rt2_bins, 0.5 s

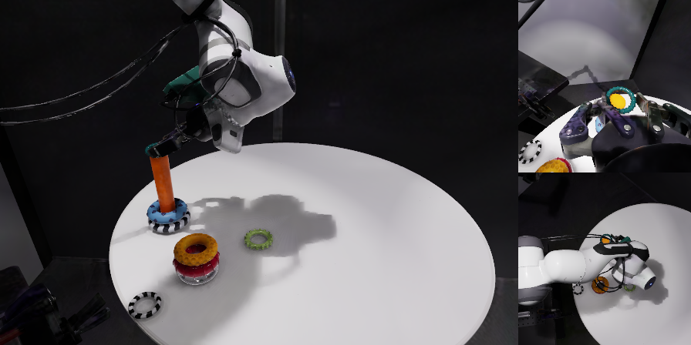R 516 194 210, -43 74 -51, 85 52 3, 63. Camera 184 -485 537, 60 64 -48, 72 -69 -1

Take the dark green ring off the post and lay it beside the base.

0 189 92 94 128 128 98 126
